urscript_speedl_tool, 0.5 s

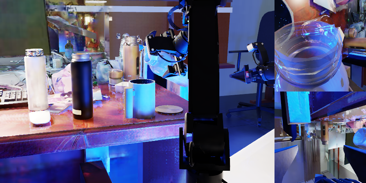R 355 197 1089, -70 24 67, -70 -3 -72, 88. L 83 152 1001, -46 66 59, -14 -71 69, 72. Camera 296, 0 23 97, 100 0 0

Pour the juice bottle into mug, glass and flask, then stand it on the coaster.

speedl(in_tool([0.000, 0.000, 0.000, 0.00, 0.00, 0.00]), a=5) # right
rq_move(0) # right
speedl(in_tool([-0.005, 0.036, 0.016, 0.13, 0.32, 0.81]), a=5) # left
rq_move(166) # left
